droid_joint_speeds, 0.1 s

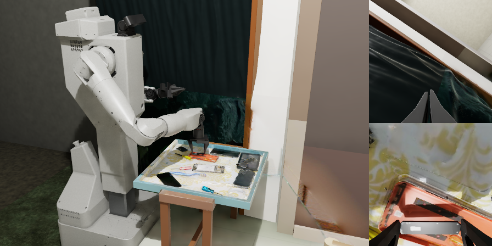R joints -50 -17 84 90 33 -48 82, 450 116 29, 1 -1 -100, 91 42 0, 67. L joints -57 2 9 -148 -50 -10 -10, 303 261 342, 97 0 26, 22 -52 -83, 3. Camera 1020 -1649 877, -33 88 -34, 94 35 0

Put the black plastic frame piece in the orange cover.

[0.02, 0.00, 0.00, 0.01, 0.01, -0.01, 0.00, 0.33, 0.02, 0.03, -0.01, 0.02, 0.01, -0.02, 0.02, 0.97]
